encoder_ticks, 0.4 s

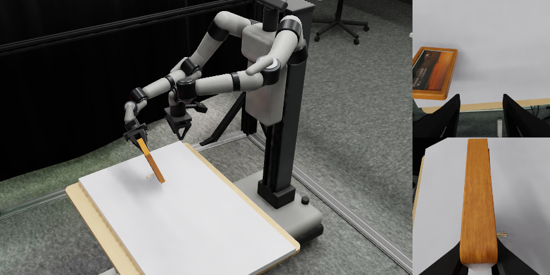R joints -22 19 -13 -75 1 23 -80, 540 -82 144, 2 87 -50, 92 -22 -33, 20. L joints -72 28 -56 -63 -27 -73 -76, 492 109 305, 0 -1 -100, 13 99 -1, 45. Camera 1241 1370 1292, -47 -68 -56, -82 57 0
1800,2264,1906,1199,2064,2307,1136,20,1233,2362,1414,1328,1742,1217,1181,45

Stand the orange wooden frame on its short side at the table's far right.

1769,2233,1927,1283,2042,2277,1112,0,1233,2362,1414,1329,1742,1217,1181,45
